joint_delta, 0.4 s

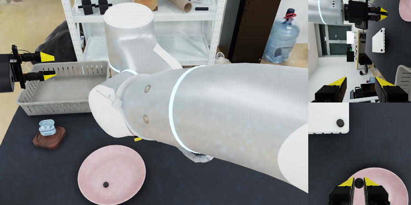R joints 70 -72 -35 90 6 33 113, 554 96 111, 0 1 -100, -94 -33 0, 15. L joints 14 -22 5 103 -49 33 -142, 702 346 258, 33 -93 -17, -6 17 -98, 46. Camera 81 34 704, 72 1 -70, 0 -100 -1

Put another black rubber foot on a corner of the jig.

R471540473538492526449494 L500500500500500500500501
